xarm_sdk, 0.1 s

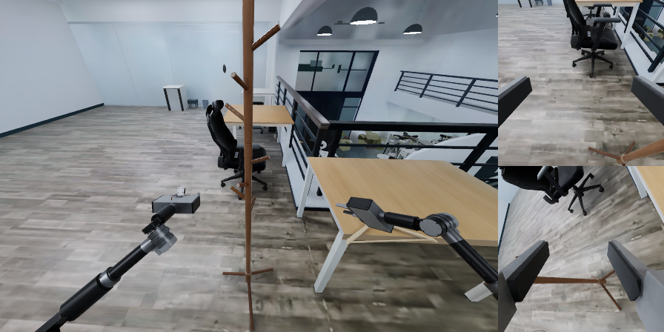R 672 -414 952, 75 36 -56, -13 -74 -65, 47. L 717 281 987, 91 -1 -41, -1 -100 0, 81. Base. Head 0 32. Camera 136 -1 1519, 84 1 -54, 1 -100 0
right.set_servo_cartesian([671.7, -414.5, 952.2, -130.3, -30.8, -41.0])
right.set_gripper_position(490)
left.set_servo_cartesian([717.4, 280.7, 986.7, -179.4, -65.8, -1.1])
left.set_gripper_position(843)
base.move(0.0, 0.0, 0.0)
head.move(0.0, 32.0)

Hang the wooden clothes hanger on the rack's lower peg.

right.set_servo_cartesian([665.7, -455.3, 938.2, -134.1, -23.6, -48.3])
right.set_gripper_position(469)
left.set_servo_cartesian([717.6, 306.1, 944.1, -179.8, -62.9, -0.6])
left.set_gripper_position(849)
